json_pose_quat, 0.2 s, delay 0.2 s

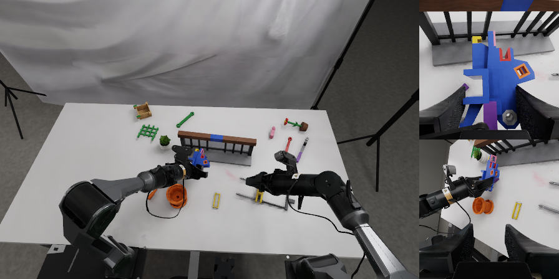R 211 -107 247, 29 72 -63, 16 -69 -71, 41. L 329 99 100, 56 -31 -76, -27 -94 19, 61. Camera -98 10 910, 57 4 -82, 6 -100 0
{"right": {"position": [0.211, -0.107, 0.247], "rotation": [0.396, -0.903, -0.017, -0.166], "gripper": 0.041}, "left": {"position": [0.329, 0.099, 0.100], "rotation": [0.134, 0.934, -0.100, 0.316], "gripper": 0.061}}

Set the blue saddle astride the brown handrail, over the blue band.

{"right": {"rotation": [0.395, -0.903, -0.017, -0.166]}, "left": {"position": [0.281, 0.011, 0.160], "rotation": [0.290, 0.787, -0.343, 0.423], "gripper": 0.047}}
